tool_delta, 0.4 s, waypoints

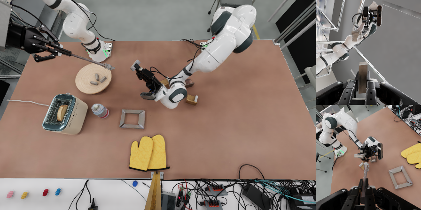R -352 372 354, 71 70 12, -20 36 -91, 8. L -119 533 414, -60 -72 34, 62 -69 -37, 17. Camera 931, -1 94 35, 100 1 0

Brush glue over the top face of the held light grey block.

R474553506490478509492 L485499469527503498483
